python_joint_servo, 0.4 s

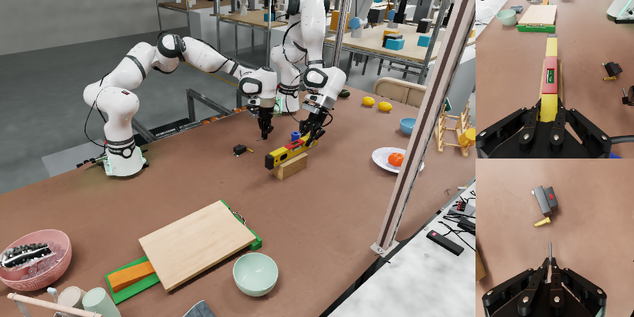R joints 113 59 -54 -87 50 119 150, 215 131 50, 1 -4 -100, -98 22 -2, 10. L joints -27 17 -8 -130 -66 153 114, 460 153 118, 2 -57 -82, -100 -1 -2, 33. Camera 1270 -850 857, -67 51 -55, 61 79 -1
right.servo_j([1.964, 1.035, -0.934, -1.526, 0.878, 2.073, 2.620])
right.gripper.move(0.010)
left.servo_j([-0.465, 0.293, -0.140, -2.269, -1.158, 2.668, 1.998])
left.gripper.move(0.033)

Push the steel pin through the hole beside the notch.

right.servo_j([1.996, 1.009, -0.964, -1.556, 0.878, 2.036, 2.615])
right.gripper.move(0.000)
left.gripper.move(0.000)
